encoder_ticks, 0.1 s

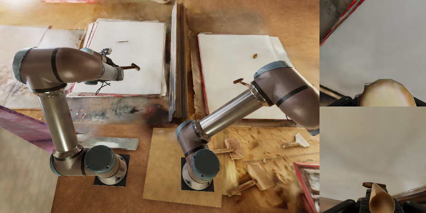R joints 23 -43 88 -123 -39 -108, 563 -693 131, 67 41 -61, -56 83 -5, 21. L joints 93 -58 110 -172 -111 39, 670 295 182, 48 -35 -81, 63 77 5, 26. Camera -179 -40 1082, 52 3 -85, 5 -100 0
2306,1554,3053,644,1602,820,21,3111,1391,3303,95,780,2487,26

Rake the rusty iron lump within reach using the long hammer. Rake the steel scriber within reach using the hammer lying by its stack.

2382,1652,3008,244,1613,1238,0,3103,1512,3121,73,848,2330,0
